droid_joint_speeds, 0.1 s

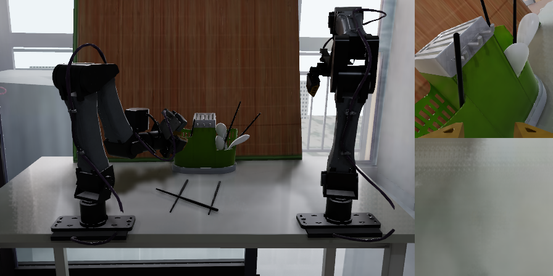R joints -13 77 97 -84 -7 -11, 272 -354 296, 44 2 -90, 0 -100 -2, 93. L joints -26 82 15 63 19 34, 301 100 155, 70 -71 -8, -63 -56 -53, 27. Camera -950 37 483, 97 -1 -26, -2 -100 0

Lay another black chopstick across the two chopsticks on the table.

[0.00, 0.00, 0.00, 0.00, 0.00, 0.00, 0.00, 0.01, 0.00, 0.01, 0.00, 0.02, 0.00, 0.70]
